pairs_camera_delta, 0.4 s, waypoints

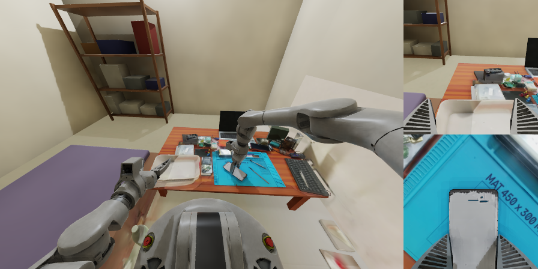R 229 244 782, 0 81 58, 74 -39 54, 68. L -221 128 548, 1 -25 97, 100 0 -1, 119. Base. Camera 689, 0 -81 -59

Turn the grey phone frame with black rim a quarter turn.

R: position x=-1 y=-4 z=+1 rotation rx=+0.4 ry=-12.9 rz=-9.6 grip=-11 | L: position x=+0 y=+0 z=+0 | base forward=+0 left=+0 turn_left=+0.0
